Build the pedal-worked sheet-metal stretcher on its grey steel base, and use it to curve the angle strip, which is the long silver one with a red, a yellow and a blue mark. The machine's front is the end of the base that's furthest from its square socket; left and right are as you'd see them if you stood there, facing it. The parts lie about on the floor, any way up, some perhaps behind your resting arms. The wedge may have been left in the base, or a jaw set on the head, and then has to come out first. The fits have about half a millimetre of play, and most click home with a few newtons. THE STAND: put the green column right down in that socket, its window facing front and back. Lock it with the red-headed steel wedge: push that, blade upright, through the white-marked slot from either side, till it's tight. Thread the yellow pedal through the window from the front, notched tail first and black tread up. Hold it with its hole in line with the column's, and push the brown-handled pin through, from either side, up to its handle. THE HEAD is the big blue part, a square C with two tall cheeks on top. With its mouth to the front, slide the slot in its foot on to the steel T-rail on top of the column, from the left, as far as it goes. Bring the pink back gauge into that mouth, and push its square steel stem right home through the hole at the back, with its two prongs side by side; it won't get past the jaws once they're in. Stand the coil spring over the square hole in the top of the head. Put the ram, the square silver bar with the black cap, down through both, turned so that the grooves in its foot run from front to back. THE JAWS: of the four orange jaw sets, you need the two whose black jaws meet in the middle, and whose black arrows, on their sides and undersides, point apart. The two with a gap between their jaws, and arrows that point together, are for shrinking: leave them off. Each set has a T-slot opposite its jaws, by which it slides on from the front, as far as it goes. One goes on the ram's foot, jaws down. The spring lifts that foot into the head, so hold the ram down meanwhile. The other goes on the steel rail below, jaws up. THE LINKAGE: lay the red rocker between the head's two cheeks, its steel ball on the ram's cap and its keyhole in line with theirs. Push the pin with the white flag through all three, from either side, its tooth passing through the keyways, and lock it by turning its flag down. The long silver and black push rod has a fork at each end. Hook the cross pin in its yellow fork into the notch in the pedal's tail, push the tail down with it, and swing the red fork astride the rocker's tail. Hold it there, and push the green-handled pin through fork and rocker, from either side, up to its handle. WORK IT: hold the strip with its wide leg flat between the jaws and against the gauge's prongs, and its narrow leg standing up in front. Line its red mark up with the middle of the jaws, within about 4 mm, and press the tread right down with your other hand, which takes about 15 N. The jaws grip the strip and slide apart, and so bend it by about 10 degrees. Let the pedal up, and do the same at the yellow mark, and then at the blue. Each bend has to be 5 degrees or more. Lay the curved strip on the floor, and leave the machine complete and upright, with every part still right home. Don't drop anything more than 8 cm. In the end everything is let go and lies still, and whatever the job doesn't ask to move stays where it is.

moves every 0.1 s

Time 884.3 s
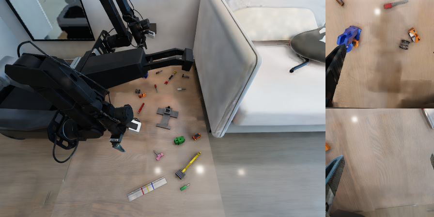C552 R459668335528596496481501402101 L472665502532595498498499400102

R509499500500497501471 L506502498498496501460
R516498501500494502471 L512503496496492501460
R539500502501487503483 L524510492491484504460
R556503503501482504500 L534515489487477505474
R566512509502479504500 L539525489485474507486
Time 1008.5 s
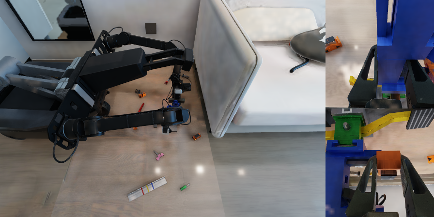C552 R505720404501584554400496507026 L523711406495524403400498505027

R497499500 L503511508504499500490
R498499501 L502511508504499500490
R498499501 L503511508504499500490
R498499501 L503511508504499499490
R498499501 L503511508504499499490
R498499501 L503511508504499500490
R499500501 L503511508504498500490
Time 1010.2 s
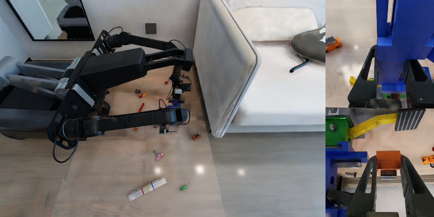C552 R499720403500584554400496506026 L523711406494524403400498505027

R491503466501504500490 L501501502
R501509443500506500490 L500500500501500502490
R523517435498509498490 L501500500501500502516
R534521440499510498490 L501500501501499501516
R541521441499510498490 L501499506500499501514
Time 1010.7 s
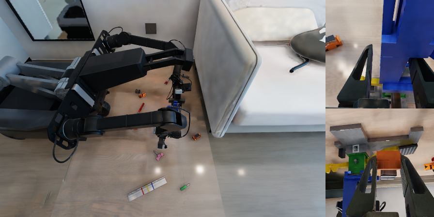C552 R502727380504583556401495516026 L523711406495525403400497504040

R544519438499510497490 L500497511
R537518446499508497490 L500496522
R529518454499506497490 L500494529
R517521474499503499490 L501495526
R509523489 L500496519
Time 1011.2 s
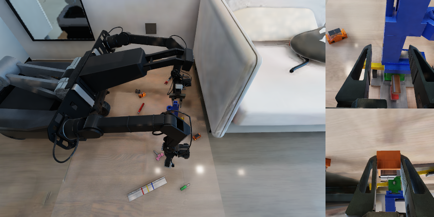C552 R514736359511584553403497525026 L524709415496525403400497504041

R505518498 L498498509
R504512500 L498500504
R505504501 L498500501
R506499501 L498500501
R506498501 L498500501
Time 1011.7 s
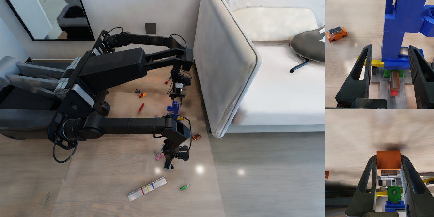C552 R514741359510584553403496525026 L524709417495525403400496504041

R506498500 L498500501
R506497500
R506497501
R504498501
R503498500
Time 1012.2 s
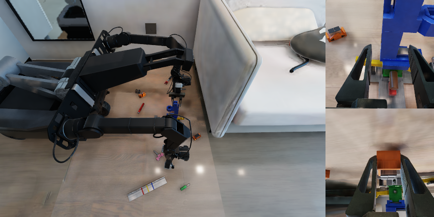C552 R514741359511584554403496525026 L524709417495525403400496504041

R502499500
R502499500
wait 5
R501502500501501499490
R501503500
R500504500
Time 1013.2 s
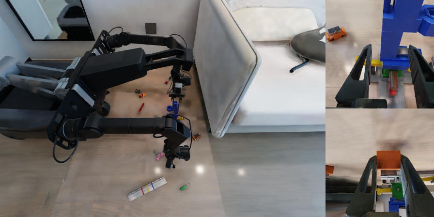C552 R516740359514583555403499526026 L524709417495525403400496504041

R498506500
R498505500
R498505500
R498505500500501501490
R498506500
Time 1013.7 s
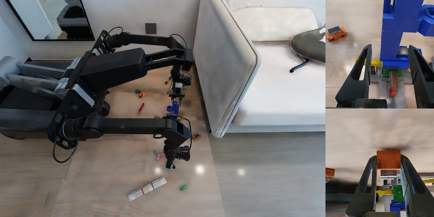C552 R517742359514583555404498527026 L524709417495525403400496504041

R498506500501500500490
R499504500
R498503499
R498503498
R498503498
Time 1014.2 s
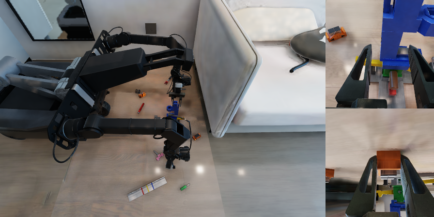C552 R517743360514582556404499527026 L524709417495525403400496504041

R498503498
R500500500
hold
R500499500
hold
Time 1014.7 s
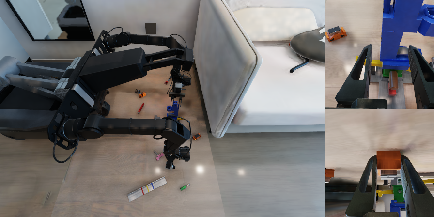C552 R517743360514581556404498527026 L524709417495525403400496504041

R500499500500500500520
R500500500500500500520
R499500500500500500517
hold
hold
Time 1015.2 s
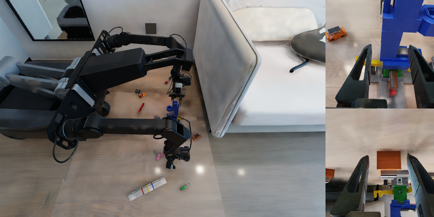C552 R517743360514582556404499527044 L524709417495525403400496504041

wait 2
R499495497
R499490493
R498480486
R497473482
R497477484
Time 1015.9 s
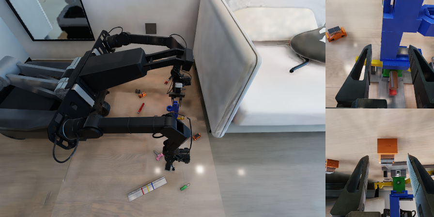C552 R516735355515581556404499527044 L524709417495525403400496504041

R498483489
R498492495
R498497498
hold
hold
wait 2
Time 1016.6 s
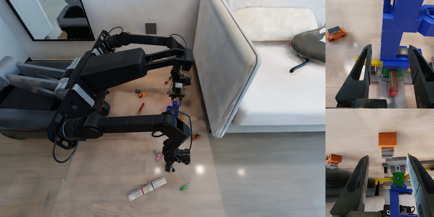C552 R515733353514582556404499527044 L524709417495525403400496504041

R499500501497496499500
R499502501494493498500
R497503501489485497500
R496503502485477496500
R495499501485473497500
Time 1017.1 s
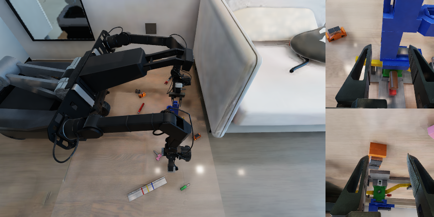C552 R512734351505591542400505500044 L524709417495525403400496504041

R495495501486471498500
R494494499488470499500
R494493499490469501500
R493495499490468502500
R494497501491468502500
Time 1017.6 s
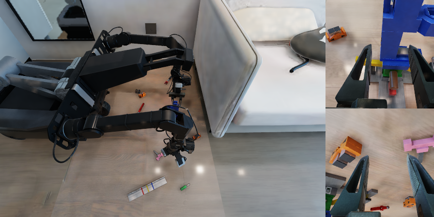C552 R508732348486597518416498445044 L524709417495525403400496504041

R494499503493468503500
R493502503494468503500
R492505505496468504500
R490507506496468506500
R493506507497467507500
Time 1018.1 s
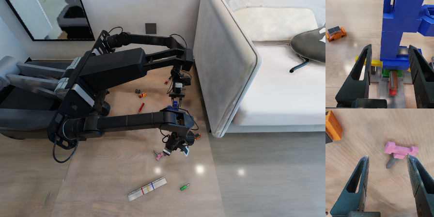C552 R504733348475597495461486409044 L524709417495525403400496504041

R494505507498467507500
R496503507499467508500
R495502507499467509500
R497501508500468509500
R498500509500468509500
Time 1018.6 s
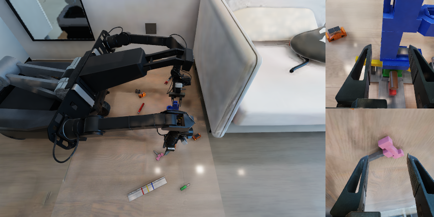C552 R502733350469592475522482404044 L524709417495525403400496504041

R500498508500469509500
R500498509500469510500
R501498507500474509500
R501498508501479507500
R501499505500486504500
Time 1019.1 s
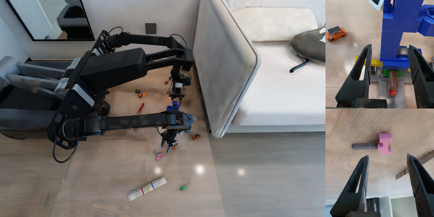C552 R502732352470587461564488424044 L524709417495525403400496504042

R501499505500492502500
R500500503500496502500
R500500503
R500501502
R500501502
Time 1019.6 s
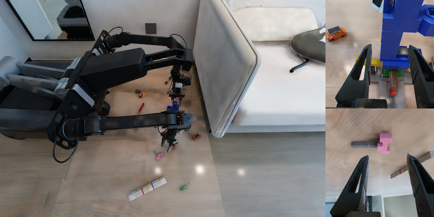C552 R503732352470586460568490427044 L524709417495525403400496504042

hold
hold
hold
hold
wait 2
R498505498
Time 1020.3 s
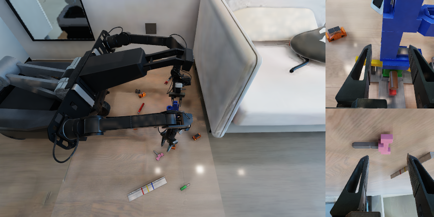C552 R503732353470586459569490428044 L524709417495525403400496504042

R497509496
R494517493
R491523490
R490522489
R491518490
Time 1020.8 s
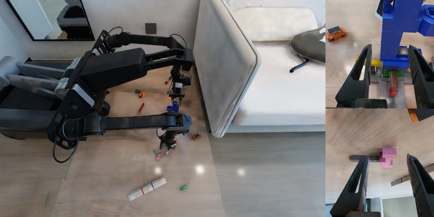C552 R500740350471587460569490428044 L524709417495525403400496504042

R495512493
R497509494
R498505497500500500460
R499502498500500500460
R499501499500500500470
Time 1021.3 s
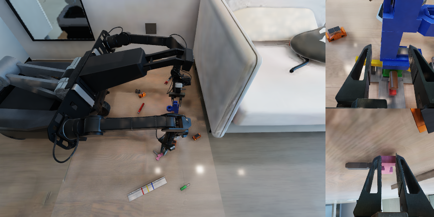C552 R499742349471587459569490428017 L524709417495525403400496504042

R499501499500500500485
R499501499500501500485
R499501499500501499485
hold
hold
hold
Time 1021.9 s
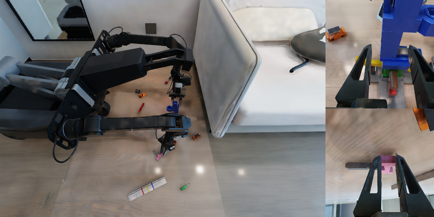C552 R499742349471587459569490428017 L524709417495525403400496504042

hold
R500494499
R500488499
R500476504501505498490
R503467510502510495490
R503472518504515491490
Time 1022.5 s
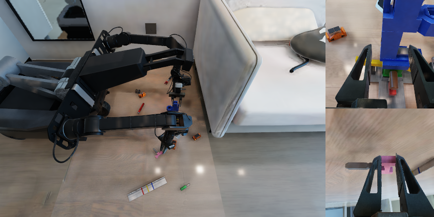C552 R499735350471588463560486421017 L524709417495525403400496504042

R501481523504519489490
R500488526505525488490
R499489529506528488490
R502487529507529489490
R502485530508529490490
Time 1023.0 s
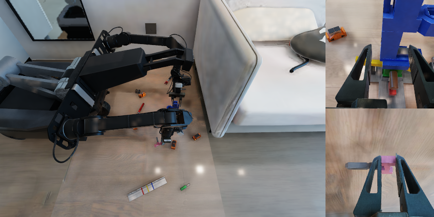C552 R499730363478596483513486402017 L524709417495525403400496504042

R502484528508530491490
R501483528508530492490
R500481527509530494490
R500479527510530495490
R500479525510530497490
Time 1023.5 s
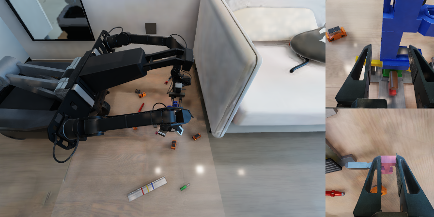C552 R500723376487599507457501410017 L524709417495525403400496504042

R500479525511530499490
R500481525510529501490
R500483525510528502490
R500487528511530503490
R499489529511532504490
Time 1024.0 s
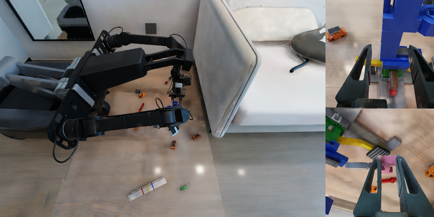C552 R500717388496595530415512448017 L524709417495525403400496504042

R498493531510531506490
R496496532510529508490
R495498530510526510490
R496498527510523510490
R502498521507518508490
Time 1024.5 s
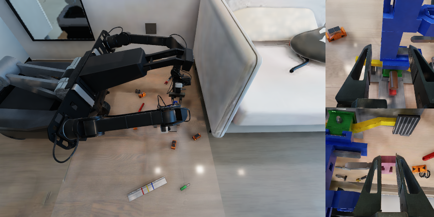C552 R500716401501589545400503497017 L524709417495525403400496504042

R507498517506514506490
R510498510504507503490
R511498505
R506498502
R503498502
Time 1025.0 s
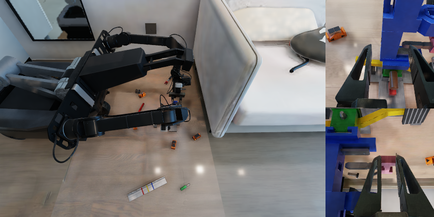C552 R503716404502587549400499506017 L524709417495525403400496504042

R500498501
R500498501
R500498501
R500498501
R501498501
hold
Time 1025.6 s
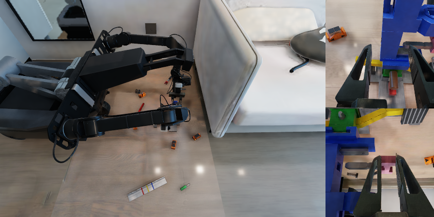C552 R503716405502587549400499506017 L524709417495525403400496504042

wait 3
R500499500
R500498499
R501497499
R502497499501500499490
R502498499
R503499499
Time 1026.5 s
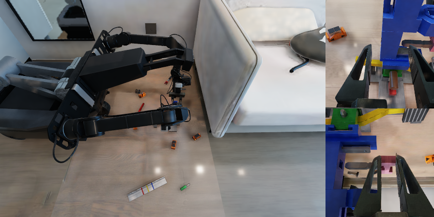C552 R503715404502587550400499506017 L524709417495525403400496504042

R504499499
R505499500
R506499500
R505499500
R504500500
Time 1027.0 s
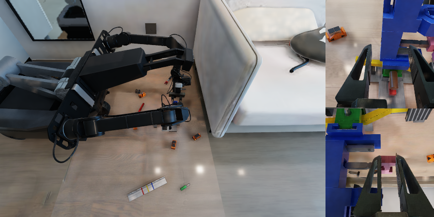C552 R505715405502586550400499506017 L524709417495525403400496504042

R505500499
R506500499500501499490
R506500499
R507499500
R507500500
